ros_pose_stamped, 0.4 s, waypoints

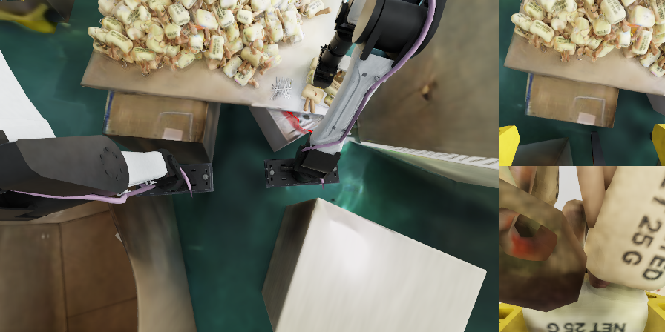R 342 -305 57, -4 2 -100, -94 33 4, 64. L 279 233 439, 45 2 -89, 2 -100 -1, 94. Camera -65 -4 736, 15 -4 -99, -7 -100 3
right_pose: {position: {x: 0.3425, y: -0.3050, z: 0.0574}, orientation: {x: 0.580, y: -0.814, z: -0.020, w: 0.007}}
right_gripper: {position: 0.0637}
left_pose: {position: {x: 0.2793, y: 0.2331, z: 0.4390}, orientation: {x: -0.973, y: -0.010, z: -0.232, w: 0.008}}
left_gripper: {position: 0.0944}

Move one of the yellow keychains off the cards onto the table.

right_pose: {position: {x: 0.3493, y: -0.3079, z: 0.1022}, orientation: {x: 0.580, y: -0.815, z: -0.008, w: 0.000}}
right_gripper: {position: 0.0608}
